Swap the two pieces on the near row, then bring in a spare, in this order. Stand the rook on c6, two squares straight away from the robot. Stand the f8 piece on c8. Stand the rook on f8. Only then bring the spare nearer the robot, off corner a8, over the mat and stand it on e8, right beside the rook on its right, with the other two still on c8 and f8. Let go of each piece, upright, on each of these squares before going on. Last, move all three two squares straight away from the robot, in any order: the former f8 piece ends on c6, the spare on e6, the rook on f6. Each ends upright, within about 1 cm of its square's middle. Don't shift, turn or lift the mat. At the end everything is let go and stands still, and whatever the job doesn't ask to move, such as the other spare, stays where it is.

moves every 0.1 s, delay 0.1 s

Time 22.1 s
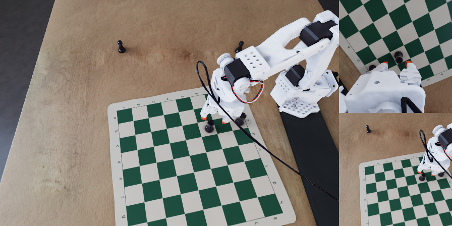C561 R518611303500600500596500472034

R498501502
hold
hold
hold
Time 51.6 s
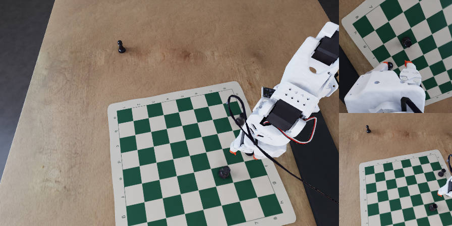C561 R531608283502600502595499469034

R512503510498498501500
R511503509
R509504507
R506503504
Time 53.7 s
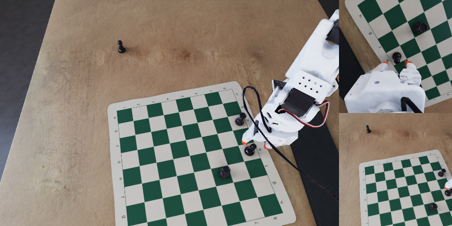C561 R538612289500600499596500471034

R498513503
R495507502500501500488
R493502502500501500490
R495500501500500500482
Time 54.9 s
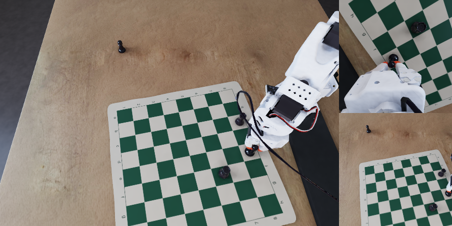C561 R537616289500600500595500469012

R483484498
R483486499
R486488499
R493493500
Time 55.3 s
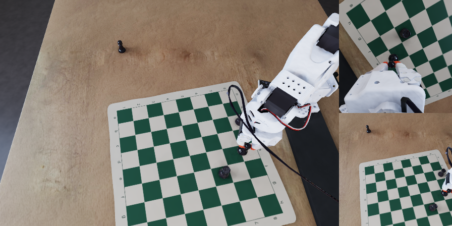C561 R530610288499600499595500470012

R499498502
R502500503
R502499502
R502499502
R503500503
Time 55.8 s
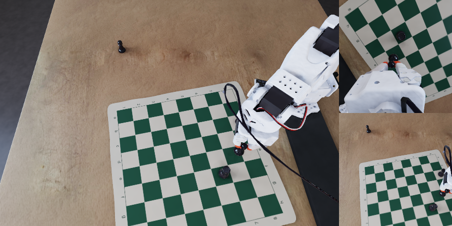C561 R529609287499600499595500469012

R501500502
hold
R496501499
R491502498
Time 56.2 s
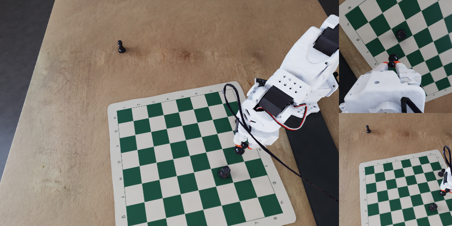C561 R529609288500600500595500470012

R489502498
R489502498
R490503498
R490504498
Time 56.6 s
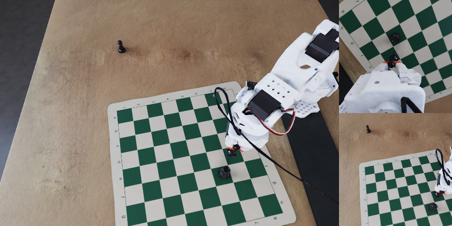C561 R524610287500600500595500470012

R490505498
R490505498
R490505498
R490506498500500501500
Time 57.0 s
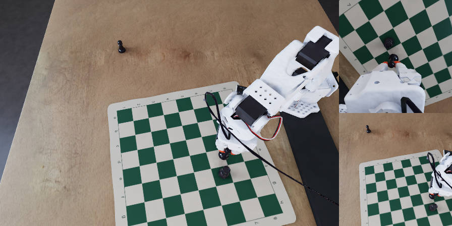C561 R520612286500600500595500470012

R491508498
R492509498
R496509499500500500500
R498508500
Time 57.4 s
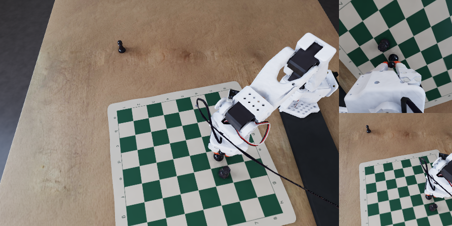C561 R518615286503600502595498470012

R499504498499500502514
R499500496498499502500
R499499496498499502507
R500499496
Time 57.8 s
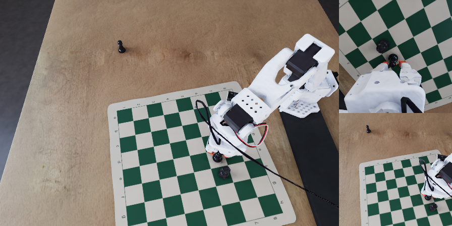C561 R518616286502600502595498470023

R502497497499500501511
R504493497499500501511
R502484495498499502507
R501477495
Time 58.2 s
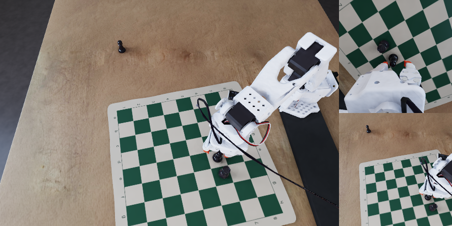C561 R519614286502600501595499470033

R499483495
R499494496
R501499498
R502499498
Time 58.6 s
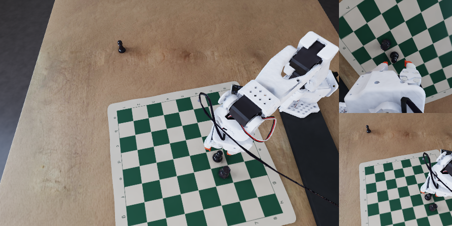C561 R518610285501600501596499471033

R501499498
R500499497
R501499498
hold
hold
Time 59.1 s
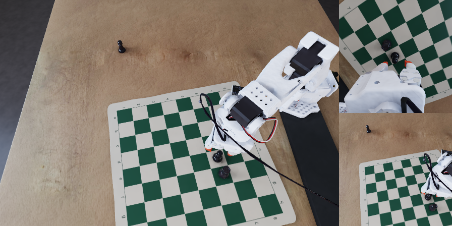C561 R519610285501600501596499471033

hold
R501499501
R502499504500501500500
R504498509500502500500
R505498513501504499500
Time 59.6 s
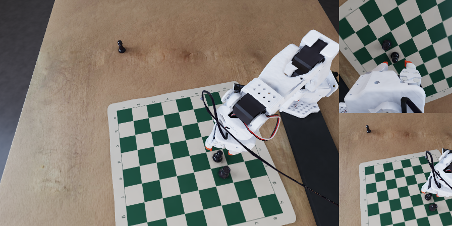C561 R519608285500600500596500471033

R506498516501504499500
R507498519500506500500
R510499521500506500500
R510501521500506501500
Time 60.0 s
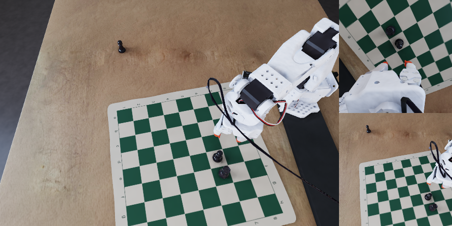C561 R523607291504600503594497467033

R511502521500506501500
R512504520500506501500
R513505518500506501500
R513506517500506501500
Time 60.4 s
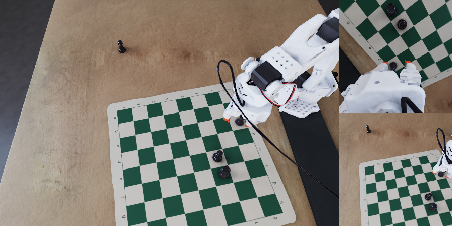C561 R530608301506600503591496459033

R511507514500505501500
R508507511500504501500
R505505508499503501500
R502504505499502502500
